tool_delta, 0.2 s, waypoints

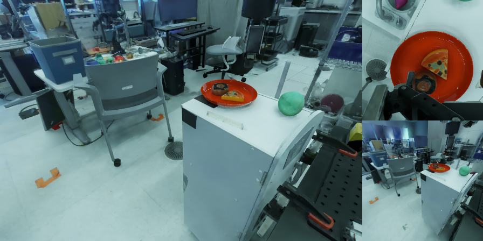R 187 166 509, 2 100 2, -28 2 -96, 88. Camera 687, -1 59 81, 100 2 0

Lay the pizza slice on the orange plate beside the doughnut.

R499502501497499499499
